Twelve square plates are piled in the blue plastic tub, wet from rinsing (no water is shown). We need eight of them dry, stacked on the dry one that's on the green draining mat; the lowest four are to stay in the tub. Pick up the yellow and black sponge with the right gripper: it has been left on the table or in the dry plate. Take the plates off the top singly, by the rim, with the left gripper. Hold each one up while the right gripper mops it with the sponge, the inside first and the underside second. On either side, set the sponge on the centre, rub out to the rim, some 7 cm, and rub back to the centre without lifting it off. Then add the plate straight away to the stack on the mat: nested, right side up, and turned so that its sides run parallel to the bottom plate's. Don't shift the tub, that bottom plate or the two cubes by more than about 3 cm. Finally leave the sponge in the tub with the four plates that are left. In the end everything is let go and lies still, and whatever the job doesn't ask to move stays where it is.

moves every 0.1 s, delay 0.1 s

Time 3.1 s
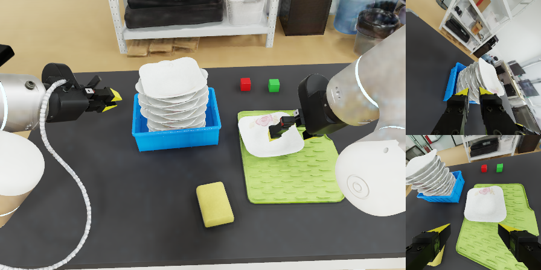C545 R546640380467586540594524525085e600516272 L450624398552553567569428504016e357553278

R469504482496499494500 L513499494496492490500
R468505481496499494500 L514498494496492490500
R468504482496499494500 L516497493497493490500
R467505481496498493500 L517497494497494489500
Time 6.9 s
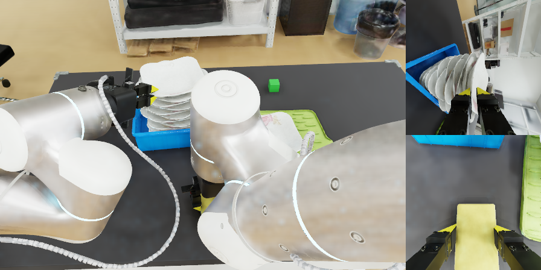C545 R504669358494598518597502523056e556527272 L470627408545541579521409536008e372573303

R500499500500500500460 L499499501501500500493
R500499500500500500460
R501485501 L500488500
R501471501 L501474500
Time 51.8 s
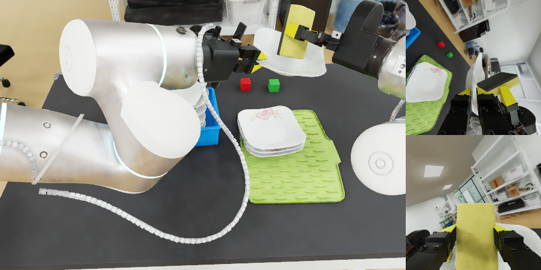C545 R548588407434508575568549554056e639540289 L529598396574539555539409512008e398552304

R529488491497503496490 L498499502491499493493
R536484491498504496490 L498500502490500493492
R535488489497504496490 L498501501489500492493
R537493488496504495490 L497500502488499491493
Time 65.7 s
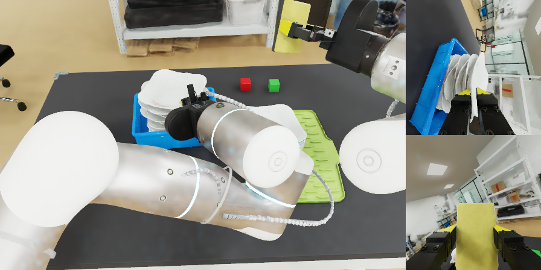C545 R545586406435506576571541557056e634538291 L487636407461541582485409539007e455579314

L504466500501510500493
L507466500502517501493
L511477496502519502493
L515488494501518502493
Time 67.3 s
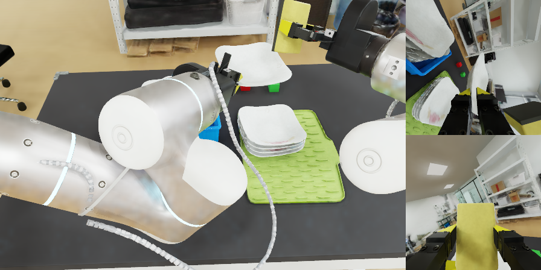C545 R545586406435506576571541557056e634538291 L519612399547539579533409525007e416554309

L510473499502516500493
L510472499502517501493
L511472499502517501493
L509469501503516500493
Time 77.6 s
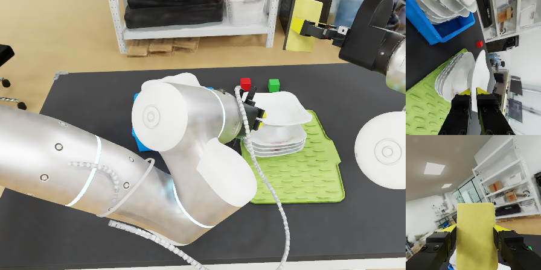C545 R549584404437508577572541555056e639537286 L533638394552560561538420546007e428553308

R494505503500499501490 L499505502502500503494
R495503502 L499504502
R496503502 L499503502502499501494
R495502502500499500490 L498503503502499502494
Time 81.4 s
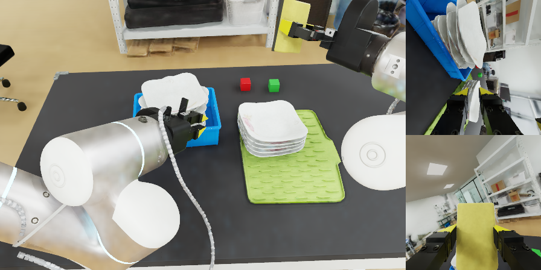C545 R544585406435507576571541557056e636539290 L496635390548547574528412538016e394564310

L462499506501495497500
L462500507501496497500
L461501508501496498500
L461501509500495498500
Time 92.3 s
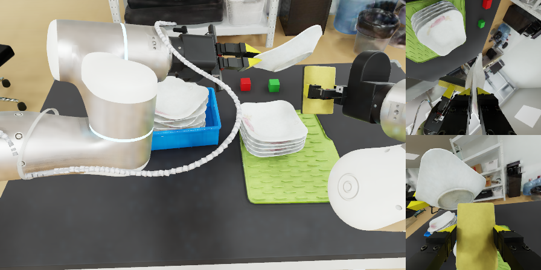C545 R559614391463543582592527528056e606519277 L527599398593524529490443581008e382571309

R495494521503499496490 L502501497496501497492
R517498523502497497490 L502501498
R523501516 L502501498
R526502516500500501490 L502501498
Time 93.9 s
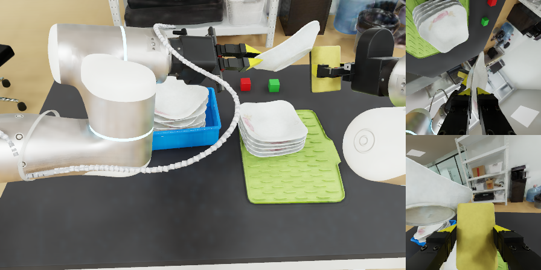C545 R566612405459541581591521536056e617524281 L528599397593523527489446583008e381573309

R467498482501496498490e477492496
R464496481501495498490
R489499476498501502490 L502509498504499506492
R511501472495507506490 L503517497508498511493
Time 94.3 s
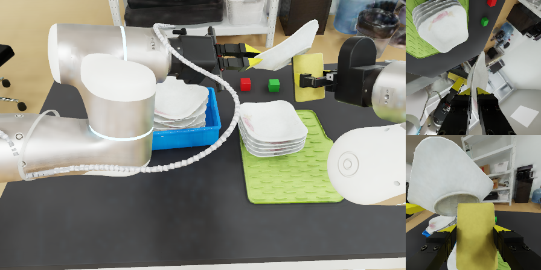C545 R557612397457542580590522538056e613522279 L528600398592525529489444582008e382572309

R514500479496506504490 L504514496506499509493
R518491487498503504490 L505514495506499510493
R526485490499501506490 L504517498509498513493
R524487494500501505490 L504513497507499510493
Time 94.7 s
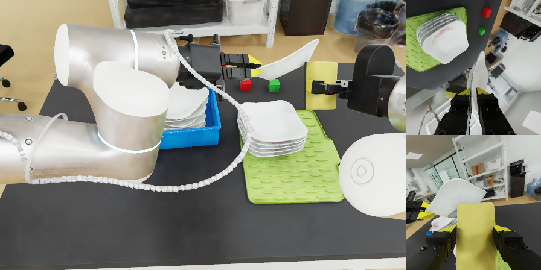C545 R564609390458542580590530532056e618519273 L529607397587536535497435576008e387566309

R521483500501500505490 L505512497506499509493
R520476504502498505490 L504515498508499511493
R522475505503499505490 L505515497507499511493
R514473509503499506490 L505515497507499511493
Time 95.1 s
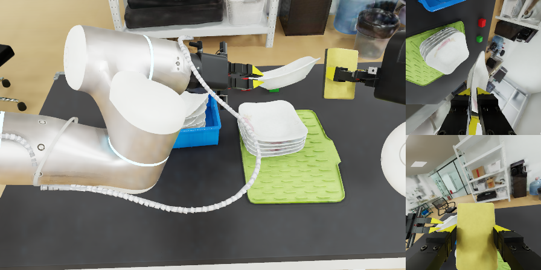C545 R572601391454537581587535534056e633521267 L530613396581544540504429570008e395560308

R505469513504497506490 L505515497508499512493
R503469514504497505490 L505514497507499510493
R501469511505498506490 L506515496507499511493
R498465510507497507490 L505517497508499512493
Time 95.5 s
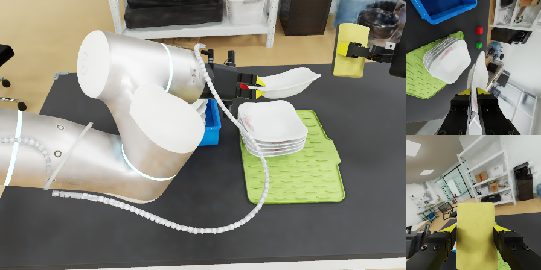C545 R573591395449531580584539539056e642524264 L531618395574550545512424564008e402554307

R497470508506497506490 L506514497507499510493
R487483509505498505490 L506515497507499510493
R472491511506497505490 L505517498508499512493
R468499509504496503490 L505516497507499511493
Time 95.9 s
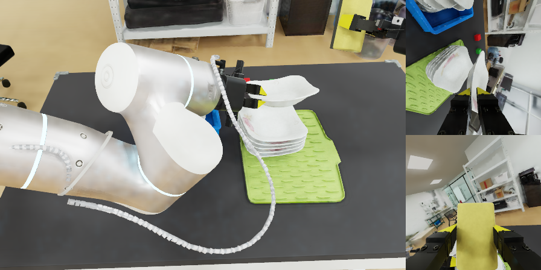C545 R569580399444519581579542545056e648529267 L531624395565555553522421557008e413550305

R468508508504496503490 L506515497507499511493
R468509508505497503490 L504515498507499511493
R470518507503497502490 L504515498507500510493
R480511504502498501490 L504509498504500506493
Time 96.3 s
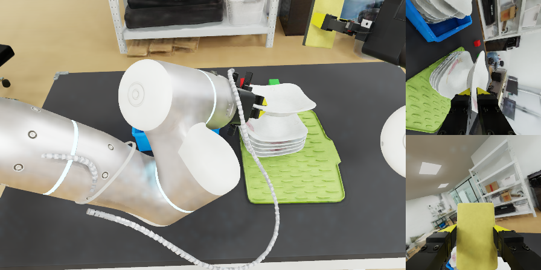C545 R556582403439509579574541553056e643534280 L533630394554559560534419549008e426546303

R485508504500498501490 L502510499503500505493
R485504504501498501490 L500509501503499504493
R485504504501498501490 L501511501502499504493
R487505503501498500490 L501509500502500503493
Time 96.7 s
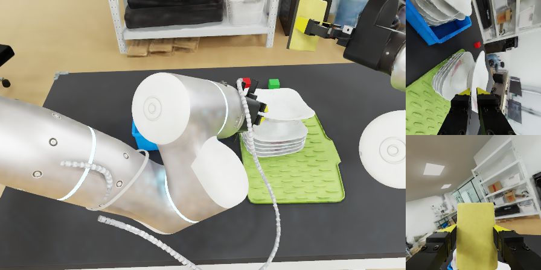C545 R551584404437508578573542554056e640537285 L533634394551560562537420547008e431546303

R490503503 L501506501503500502493
R492503502500499500490 L500505501502500502493
R492502501 L499506501
R493501502501499501490 L499504502501500502493
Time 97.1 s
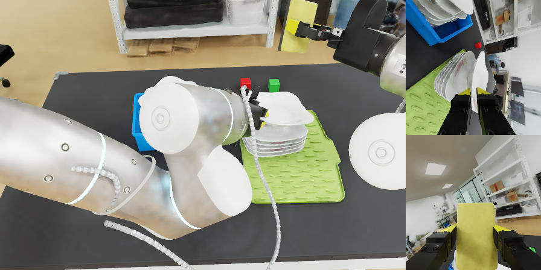C545 R547585405436507577572541556056e638538288 L533637393549560563539420545008e434548303

R493502502 L499503502
R494503502 L499503502502499501493
R495502501 L499502501
R496500500 L500502501
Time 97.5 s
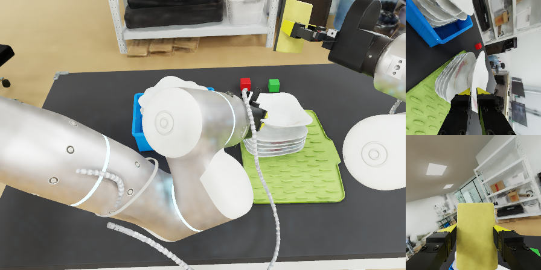C545 R545586406436507576571541557056e637539290 L533638394548560564540420544008e436548303

R498500499
R498499499
hold
hold
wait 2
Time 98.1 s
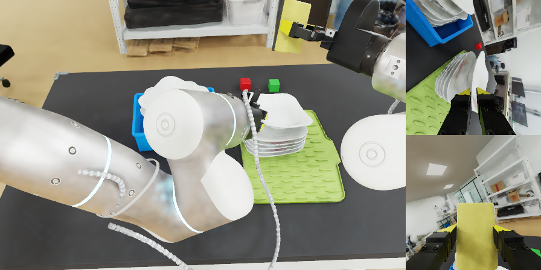C545 R545586406435506576571541557056e636539290 L533638394548560565540420544008e435549304

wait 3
L500506500502501498493
L501511499504501496493
L498519499502500495493
L498519498501500496493
L498512499500499497514
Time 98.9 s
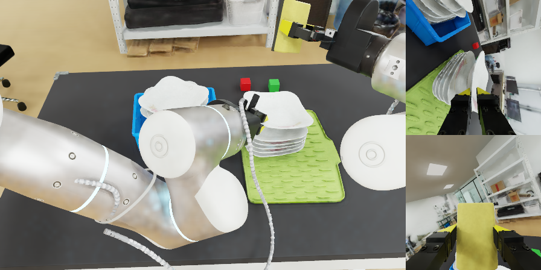C545 R545586406435506576571541557056e636539290 L533640394551553568538415538008e432557309

L499506499499499499509
L499500495499500499505
L498498492
L490494482
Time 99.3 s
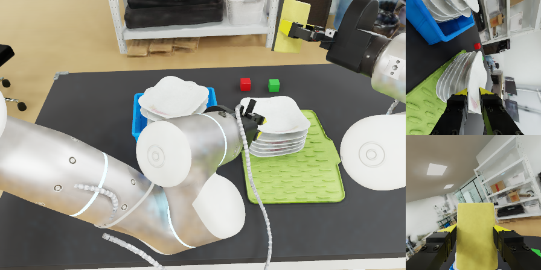C545 R545586406435506576571541557056e636539290 L532642393551552568536415538017e430560311

L483491474
L479484480500492500500
L478479490501484499500
L481482493503484500500
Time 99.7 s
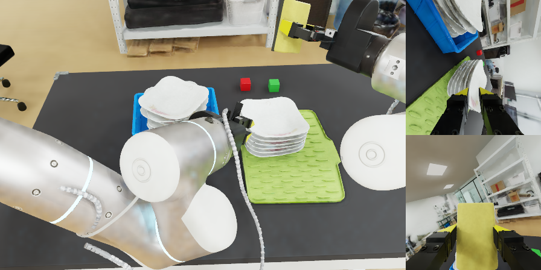C545 R545586406435506576571541557056e636539290 L523638388544552573530414542017e428555309

L478492496503484500500
L472502500502483500500
L471506501501483500500
L471506501501483500500
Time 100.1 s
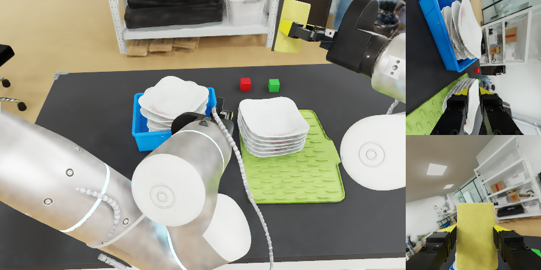C545 R545586406435506576571541557056e636539290 L509634389521547586515412545017e437551305

L471505503501483499500
L471505505502482499500
L470506507502482499500
L487506503501490500500
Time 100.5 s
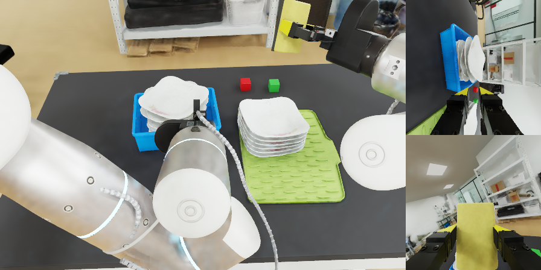C545 R545586406435506576571541557056e636539290 L496635391500545589503411545017e442553305

L488505505500491500500
L483505507501489499500
L485503507501489499500
L492505504500494500500
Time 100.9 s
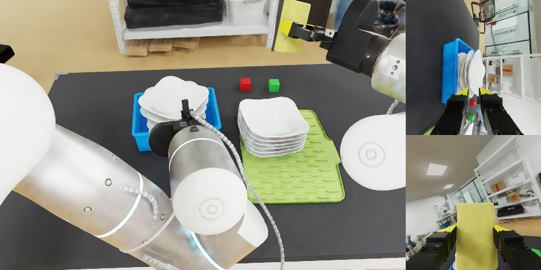C545 R545586406435506576571541557056e636539290 L487636394484543589494410543017e446556306

L498504506
L497506507500499499500
L494507508
L496507507
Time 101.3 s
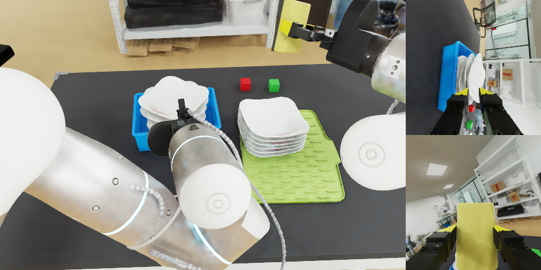C545 R545586406435506576571541557056e636539290 L487637396483543589493410542017e447558307

L496505506
L497505505
L497504505500499500500
L497505504
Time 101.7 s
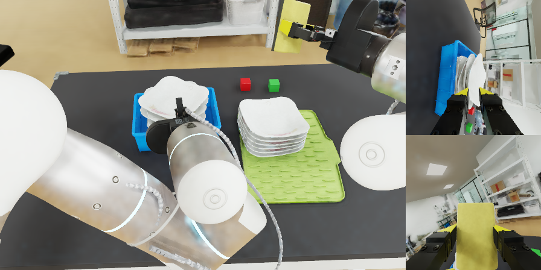C545 R545586406435506576571541557056e636539290 L485638398482543589492410542017e446559308

L497505504
L498504503
L499502501
hold
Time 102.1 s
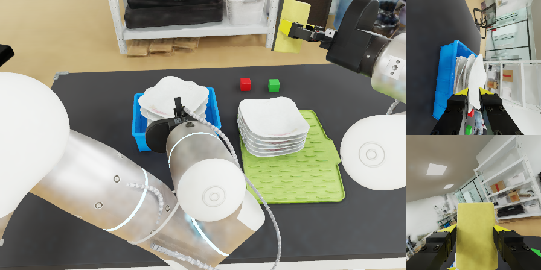C545 R545586406435506576571541557056e636539290 L484639400482542589492409542017e446561309

L500502500
L500502500
L500502499
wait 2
L498505506
L497509514501499501500
L495508516
L497507513
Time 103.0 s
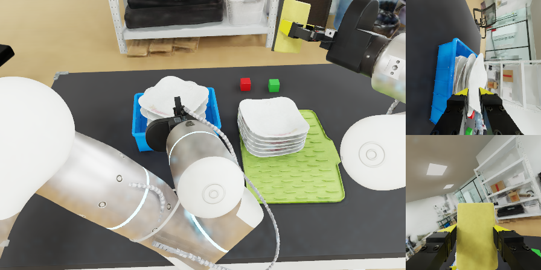C545 R545586406435506576571541557056e636539290 L484641403481542589492409541017e447562309

L498504507500500500483
L499502503500500500483
L500498501501500500494
L500496500501500500494
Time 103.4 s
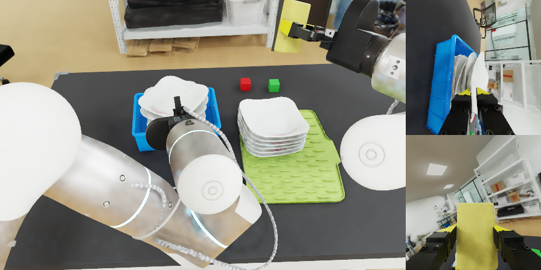C545 R545586406435506576571541557056e636539290 L483643405481542589493409541007e447564310

L500485500500500500494
L500474500500501500494
L507464501502509500494
L512463499503516501494
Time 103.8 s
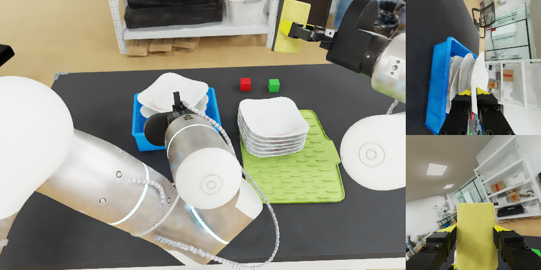C545 R545586406435506576571541557056e636539290 L485638405484542589495409542007e445561309

L514475496502516502494
L518485495502516502494
L523486495501517502494
L520483495501516502494
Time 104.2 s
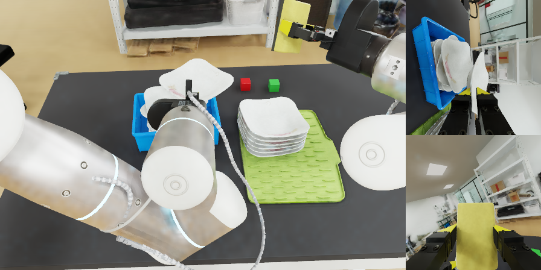C545 R545586406435506576571541557056e636539290 L495630403507540592509408539007e437554307

L518474497502516501494
L518473497502516501494
L517471497502516501494
L518470497502516501494
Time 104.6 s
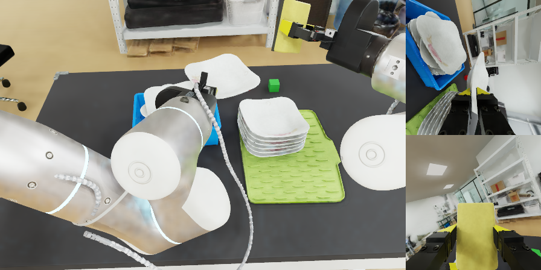C545 R545586406435506576571541557056e636539290 L506623401529539587522409534007e427550306

L516469498502516501494
L517468499503516500494
L515467500503515500494
L515468501502515500494
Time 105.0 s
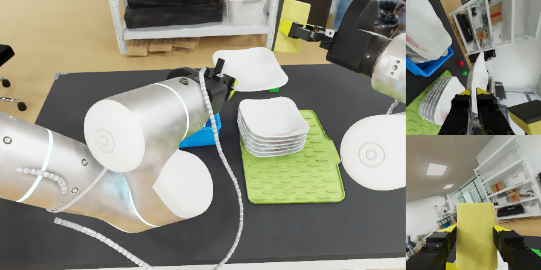C545 R545586406435506576571541557056e636539290 L517614398550539577533409525007e416548304

L516465501502516500494
L516464502503516500494
L513465503503514500494
L512467503502513499494
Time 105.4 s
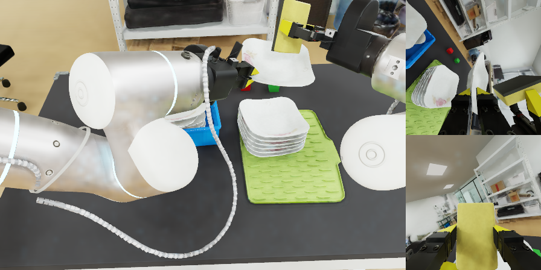C545 R545586406435506576571541557056e636539290 L526605395567541562542410513007e405549303

L505476504502507498494
L498484507
L498494504
L500495501
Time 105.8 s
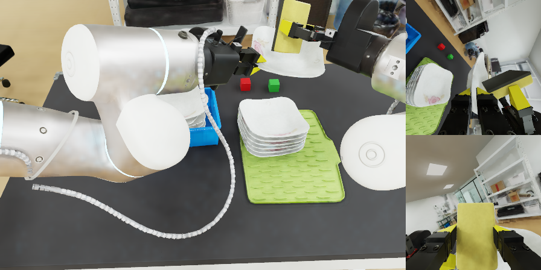C545 R545586406435506576571541557056e636539290 L529600396573539556542410509007e399551304

L500495500
L500495501
L500496501
L500498501
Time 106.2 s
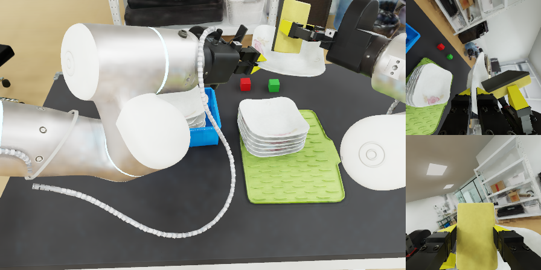C545 R545586406435506576571541557056e636539290 L529599396573539557542410508007e399551304

hold
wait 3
R499509502498498498490
R497518504496498496490
R511513511496500499490
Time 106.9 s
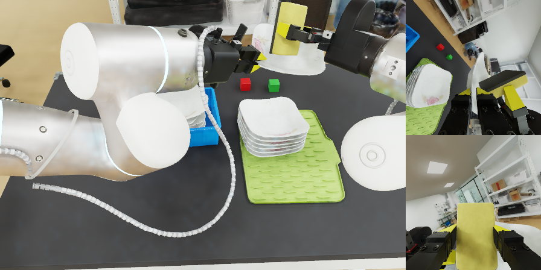C545 R544588406434509575571541557056e637540291 L529598396573539557542409508007e399551304

R519504515498500501490
R528500518499500502490
R530499519498501503490
R532492518499502502490
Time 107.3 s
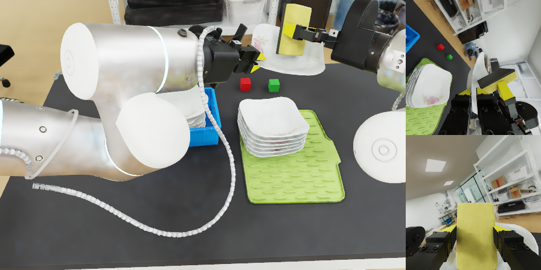C545 R549590411433511573569543557056e643544291 L529599396573539557542409508007e399551304

R529485516
R527486515
R526490515500501501490
R510502505499501502490
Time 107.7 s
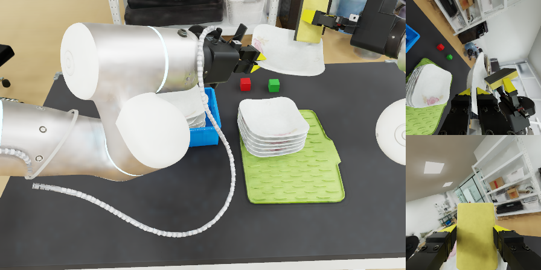C545 R558586416433511573569544557056e650548289 L529599396573539557542409508007e399551304

R496508496499501503490
R480517488498499502490
R474520486
R474516485498499501490
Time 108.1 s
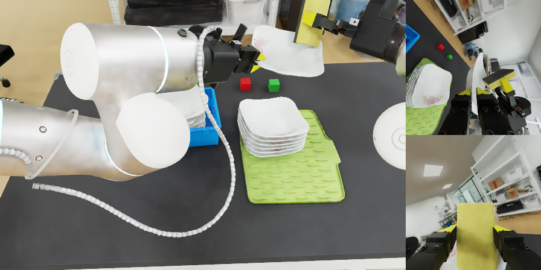C545 R557589415433509574568547556056e649549290 L529599396573539557542409508007e399551304

R473510484
R473504483
R473503482499498500490
R491490485499500499490 L500500500497500498493
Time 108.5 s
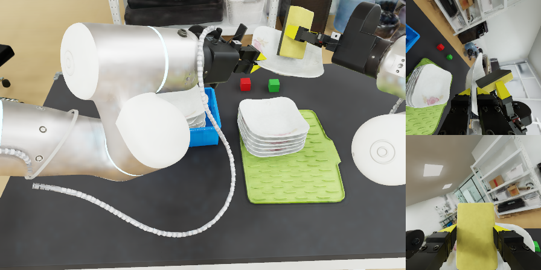C545 R547592409433509574567549555056e643545292 L529599396573539557542409508007e399551304

R511478489500502497490 L500500500495500496493
R515476494501502498490 L499500501496500497493
R522481494500503498490 L498502501493500495493
R530488492498503496490 L498501501489500493493
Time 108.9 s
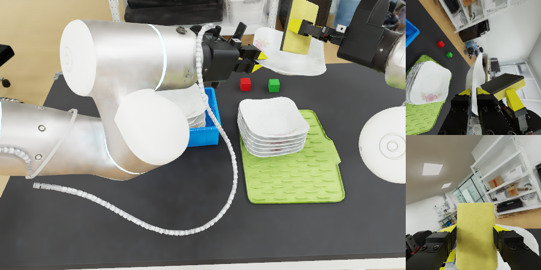C545 R551586405435513575570548552056e643538283 L529598396575539554537408514007e396553304

R534483491498504496490 L497501501488499492493
R537486490497504496490 L496499502489499492493
R535490488496504495490 L498501500488500492493
R533492491497504496490 L497501501489500492493
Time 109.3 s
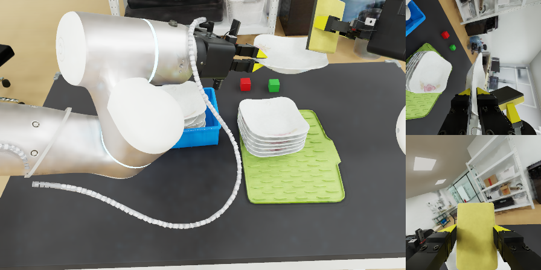C545 R562583402439520577575546547056e647532273 L529599396579539548528408528007e393557305

R526502490497503495490 L497500501488500491493
R525517488495504493490 L497501500485500489493
R515528487495505493490 L497501501484499489493
R505531487496504493490 L498502501484499489493
